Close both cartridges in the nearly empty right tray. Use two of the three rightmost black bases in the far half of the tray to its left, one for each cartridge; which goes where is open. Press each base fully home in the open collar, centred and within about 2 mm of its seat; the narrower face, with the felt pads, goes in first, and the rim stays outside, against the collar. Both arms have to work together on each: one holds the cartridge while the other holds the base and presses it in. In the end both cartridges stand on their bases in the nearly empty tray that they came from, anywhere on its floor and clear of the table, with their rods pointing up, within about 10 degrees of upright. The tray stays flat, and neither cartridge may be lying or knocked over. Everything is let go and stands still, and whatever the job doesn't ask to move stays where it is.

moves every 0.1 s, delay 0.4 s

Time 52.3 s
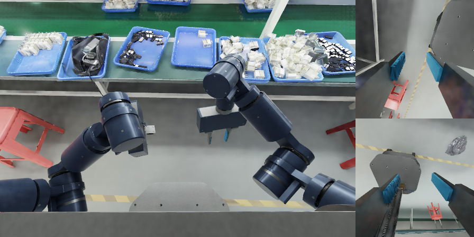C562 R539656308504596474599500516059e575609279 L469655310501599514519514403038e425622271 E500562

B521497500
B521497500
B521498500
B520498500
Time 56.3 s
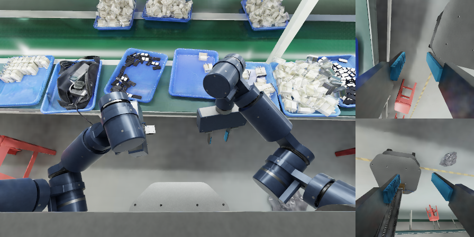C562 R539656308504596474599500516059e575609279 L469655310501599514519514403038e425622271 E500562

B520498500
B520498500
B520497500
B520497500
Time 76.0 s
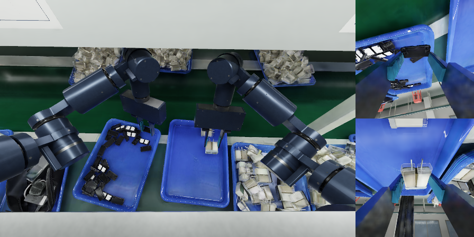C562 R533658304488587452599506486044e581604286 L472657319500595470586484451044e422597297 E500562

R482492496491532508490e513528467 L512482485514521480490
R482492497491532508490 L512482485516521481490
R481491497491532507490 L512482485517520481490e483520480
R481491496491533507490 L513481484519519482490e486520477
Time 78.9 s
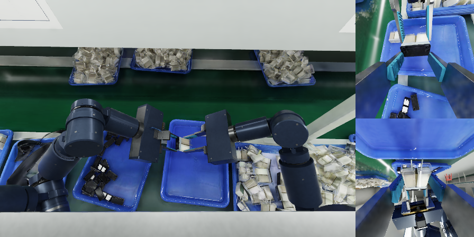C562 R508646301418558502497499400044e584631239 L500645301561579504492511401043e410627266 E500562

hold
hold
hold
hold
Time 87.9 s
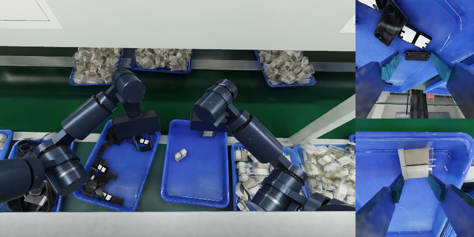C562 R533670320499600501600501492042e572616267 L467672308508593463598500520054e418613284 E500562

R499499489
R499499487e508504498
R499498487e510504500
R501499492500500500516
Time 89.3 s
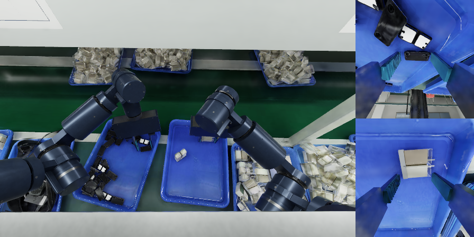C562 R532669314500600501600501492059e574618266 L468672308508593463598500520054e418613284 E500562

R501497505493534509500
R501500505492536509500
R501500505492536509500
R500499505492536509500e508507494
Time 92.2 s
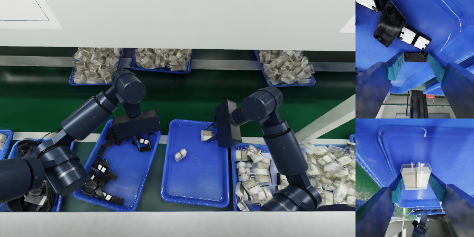C562 R533671320458591502495500400044e583626257 L467672308508593464598500520043e418613284 E500562

R498485498500500501490e508498508 L510477496507520484490e483501503
R496485496500499503490 L511480495509524482490e478503501
R491485493500499506490 L511482495511526481490
R487486489500500508490 L512482495513526482490
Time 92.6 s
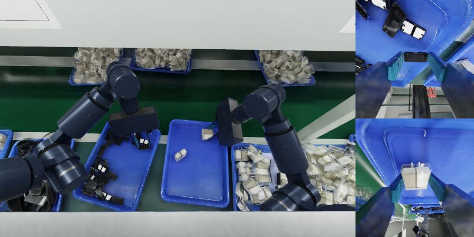C562 R533667320458591502495500400044e582626258 L469662307510593465599494513043e418613285 E500562

R484486486500500510490 L512482495514526482490
R481486483500499512490e504507484 L512482495515526483490
R479486481500499513490e506508481 L512483495516525484490
R479488480500499513490 L512483495517525485490
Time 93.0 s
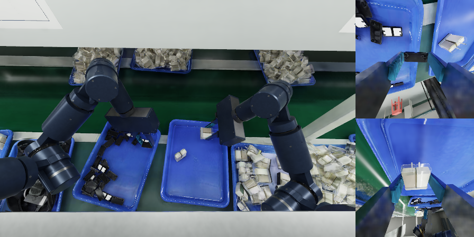C562 R530661318452588502496500400044e584626258 L473654305524593473591469474043e410614285 E500562

R479488480500499514490 L512482495518525486490
R478487480500500514490 L512482495520524486490
R477486479500500514490 L512482495521523487490
R480488483500499512490e507505481 L512482495522523488490
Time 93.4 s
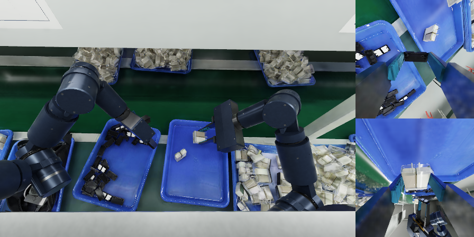C562 R522655311438578502497500400044e584628251 L479646303539590483563460434043e404616283 E500562

R484490487500499509490e510504487 L513481495524524488490
R490493493500500505490 L513486496520519491490e500509489
R492495496500500503490 L512492497515513494490e508510487
R494497498 L512499498507507497490
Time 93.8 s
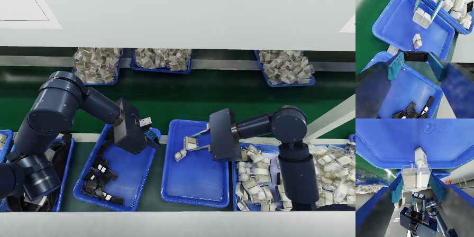C562 R513649303423564502498500400044e582630241 L484638301553585493526476406043e398618281 E500562

R495497499e508501503 L511503499
R498498500e509501503 L506502500
Le506504494
Le505504494
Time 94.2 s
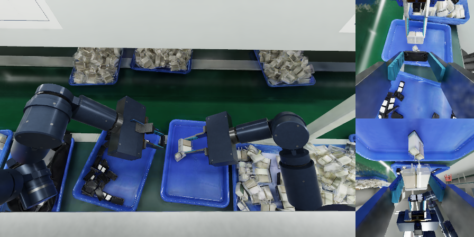C562 R508647300419558501498499400044e584631238 L489633299561579500499501400043e397620278 E500562

hold
hold
hold
L505504500
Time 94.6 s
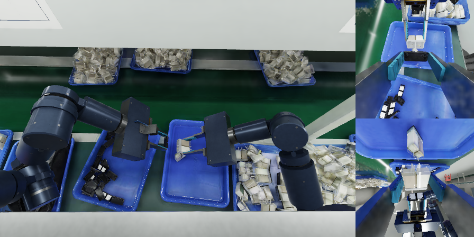C562 R507646299418558501498500400044e585631239 L491634299562579500498501400043e399621277 E500562

L509508500499499500490
L512510500
L514510500499499500490e521508487
L512508500e522508486
L509505500
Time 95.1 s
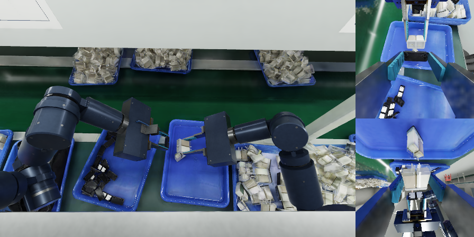C562 R507646299418558501498500400044e585632239 L492635299562579500499501400043e401622276 E500562

L507504500
L506503500
L506503500e516504490
L507503500e519505488
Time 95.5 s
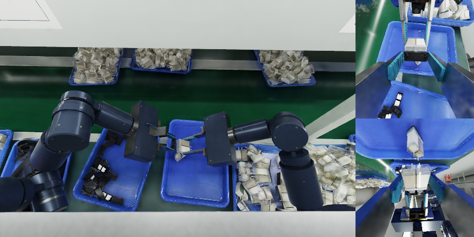C562 R507646299418558501498500400044e585632239 L498639299562579500500500400043e407624272 E500562

L507503499
L506503500
L503502500
Le506501496
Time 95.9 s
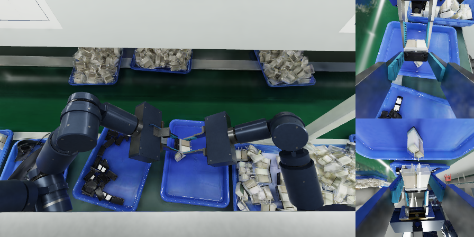C562 R507646300419558501498500400044e585632239 L500641299562579500500500400043e410625270 E500562

Le506501496
hold
hold
hold
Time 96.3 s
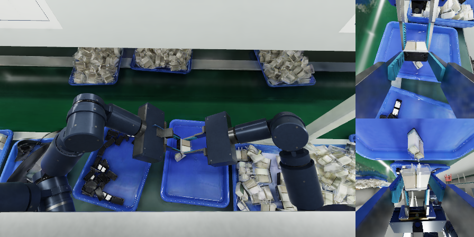C562 R508647300419558501498499400044e586632239 L502642299562579500500500400043e413626268 E500562

R500500500 L500500500500500500514
R500501500 L500500500500500500511
L494495500500500500508
L488490500e504501496
R500501499504498498490e509501503 L480484500e502500497
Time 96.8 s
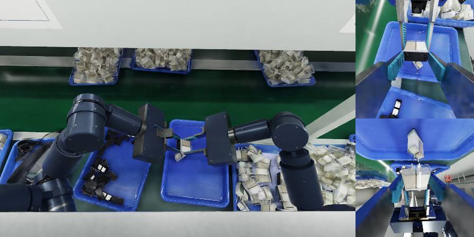C562 R508647300419558501498499400044e586632239 L502642299562579500500500400044e414626267 E500562

R500501498508496496490e511501503 L475479500
R502503494517491492490 L478483500
R502504491524486489490 L484488500
R502506490528484487490 L492494500
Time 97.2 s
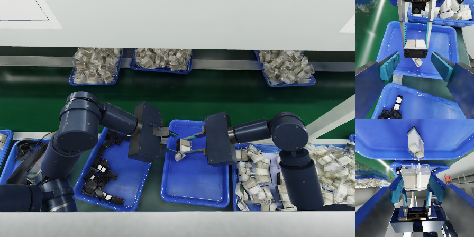C562 R507646300419558502499501400044e586632239 L499639299562579500500500400055e414626267 E500562

R502506489531482486490 L498498500
R503506488532482486490
R503506489531482486490
R502506489531482486490
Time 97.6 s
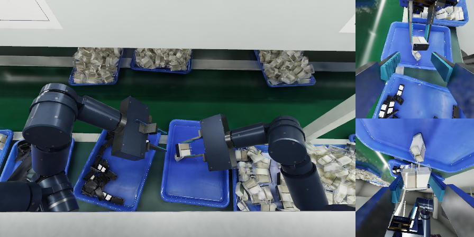C562 R507647297426567506517528405044e591632239 L491633299562578500500500400055e413626269 E500562

R502505489532482486490e517501490
R503505489532482486490e518500489 Le505501496
R502505489532482486490 Le506501496
R502505489532482486490
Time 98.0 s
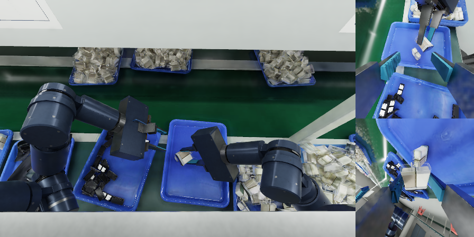C562 R508649292437575521549560436044e598632238 L491633299562578500500500400055e413626269 E500562

R502504489532482486490
R502504489532482486490
R502504489532482486490
R502505488534481485490e525496497
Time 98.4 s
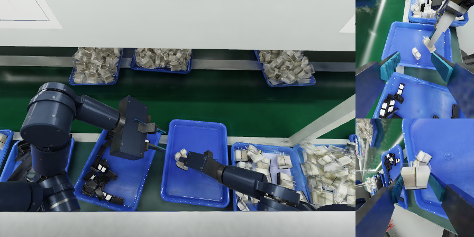C562 R508651287444572541574566485044e606632235 L490633299562579500500500400055e414626268 E500562

R502505487536479484490e526494499
R501508486532482486490
R500511489527485489490
R499515491517490493490
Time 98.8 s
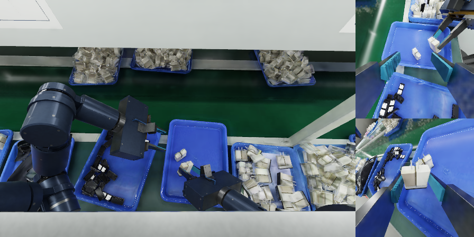C562 R508652282444559558583544535044e616631234 L490632299562579500500500400055e414626268 E500562

R499518494509495496490
R499519495504498498490
R499519496
R499513498 Le505501496
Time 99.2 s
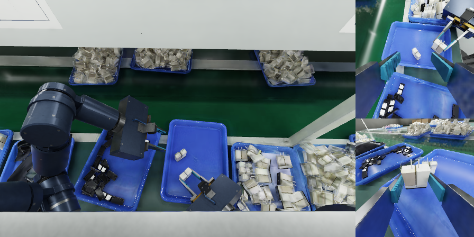C562 R508657276438544565574507566044e624629235 L490633299562579500500500400055e414626268 E500562

R500508500 Le505501496
R500504501
R500501501
hold
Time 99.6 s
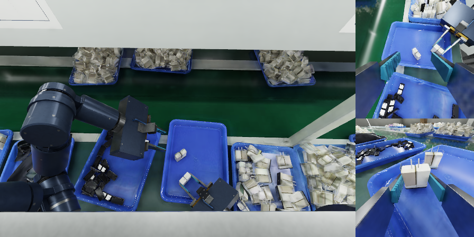C562 R508665274437542566573501569044e625629236 L490633299562579500500500400055e414626268 E500562

hold
R500501500
R500504500
R500503500500500500519
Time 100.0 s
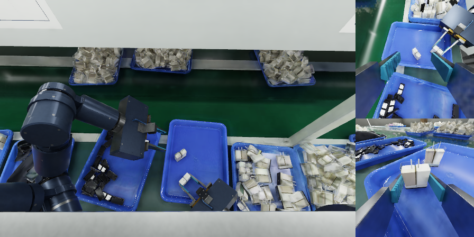C562 R508666274437542566572501569044e625629236 L490632299562579500500500400055e416626267 E500562

R500500500500500500519
R500499500500500500514
hold
hold
hold
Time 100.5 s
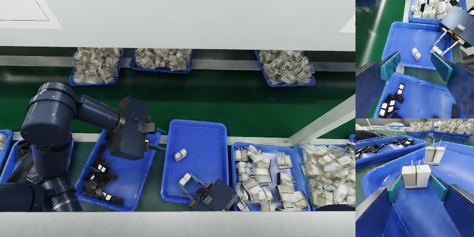C562 R508668274437542566573501569063e625629236 L490632299562579500500500400055e416626267 E500562

R504495496
R508490492
R514483486
R518478482
R515482485
R511487489
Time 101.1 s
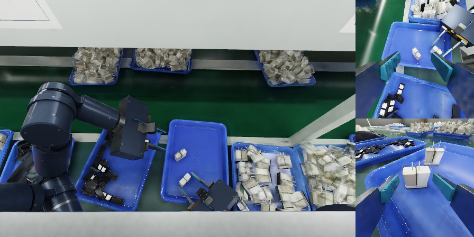C562 R508666273437542566572501569063e626629235 L490632299562579500500500400055e416626267 E500562

R506494494
R502499498
hold
hold
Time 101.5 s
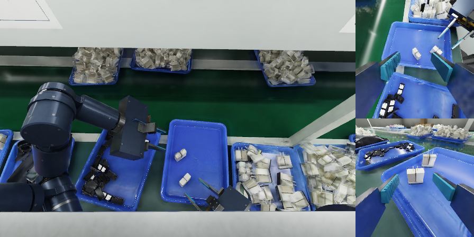C562 R514658267437542566572501569063e631628231 L490632299562579500500500400055e416626267 E500562

hold
hold
hold
hold
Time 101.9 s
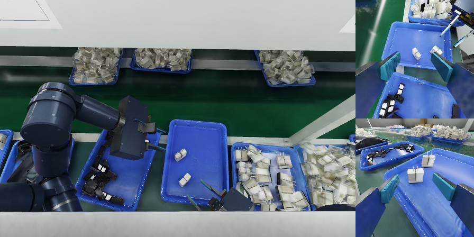C562 R515657266437542566572501569063e632627230 L490632299562579500500500400055e416626267 E500562

hold
hold
hold
hold
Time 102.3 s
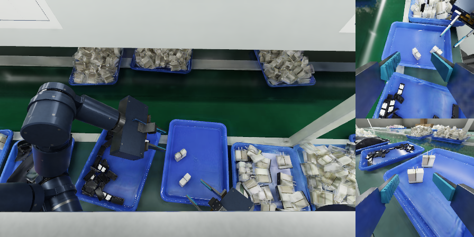C562 R515657266437542566572501569063e632627230 L490632299562579500500500400055e416626267 E500562

hold
hold
hold
hold
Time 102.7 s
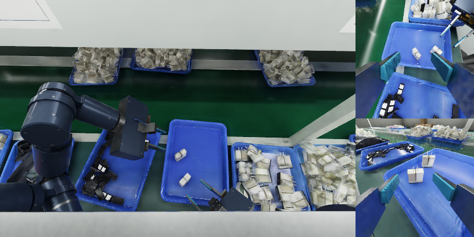C562 R515657266437542566572501569063e632627230 L490632299562579500500500400055e416626267 E500562

done
